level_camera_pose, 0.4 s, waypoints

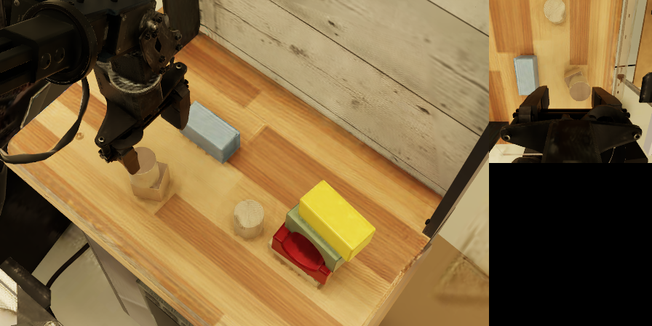R -83 525 302, -1 100 -2, -64 -2 -77, 51. Camera 615, 0 89 46, 100 0 0
R479631325499600498436498423051

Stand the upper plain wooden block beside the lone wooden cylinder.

R476632323500600499437499422051
